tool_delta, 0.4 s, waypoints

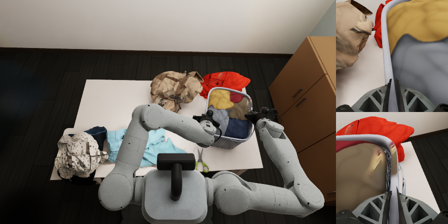R 520 1036 614, 0 57 82, 97 18 -13, 8. L 247 1034 586, 20 60 78, 95 7 -29, 9. Camera 1251, 2 87 50, 100 -2 0

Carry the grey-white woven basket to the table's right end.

R503502503500502500492 L501500503500501499491
